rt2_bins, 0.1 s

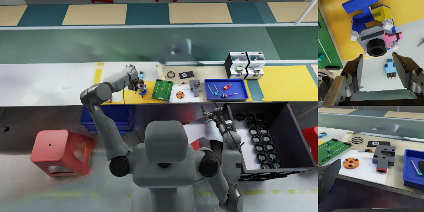R 422 -329 189, 93 27 -23, 28 -96 1, 100. L 664 162 107, 41 -14 -90, 21 98 -6, 40. Camera -160 26 1257, 47 -1 -88, -2 -100 0

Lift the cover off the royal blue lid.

0 128 128 128 128 128 128 0 130 128 125 128 127 128 153
